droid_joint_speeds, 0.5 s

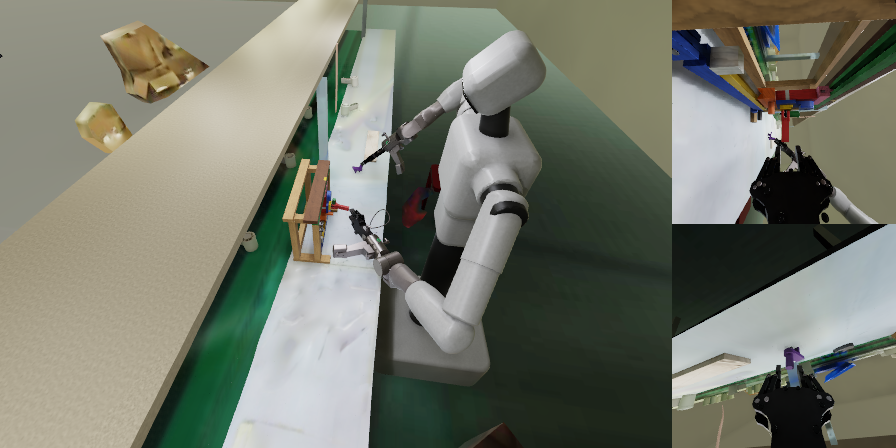R joints 73 104 -115 -114 -74 1 20, 352 -482 53, 67 -12 -73, 39 90 21, 29. L joints -25 46 78 -104 -126 -8 -23, 366 -40 110, 55 -84 2, -3 0 100, 27. Camera 303 798 906, 10 -70 -71, -99 -15 0

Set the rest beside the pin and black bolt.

[0.00, -0.13, -0.04, 0.11, 0.04, 0.05, -0.01, 0.57, 0.00, 0.00, 0.00, 0.00, 0.00, 0.00, 0.00, 0.62]
